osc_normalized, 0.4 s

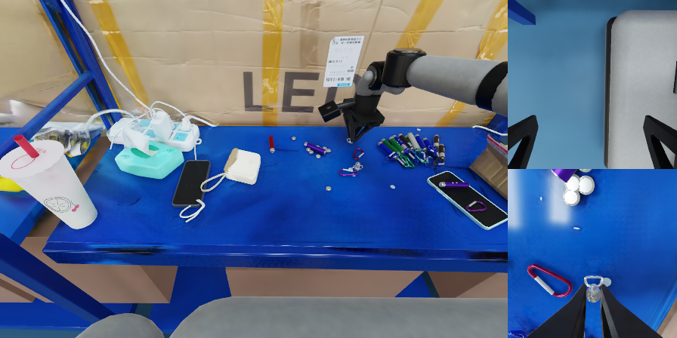R 610 -201 29, 0 0 -100, 99 14 0, 12. L 73 287 -375, 28 -1 -96, 0 -100 1, 89. Base. Camera 65 59 459, 70 2 -71, 1 -100 -1

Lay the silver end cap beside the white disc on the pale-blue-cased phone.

[-0.284, -0.278, 0.180, -0.006, 0.011, 0.004, 0.86, 0.000, 0.000, 0.000, 0.000, 0.000, 0.000, -0.98, 0.000, 0.000, 0.000]
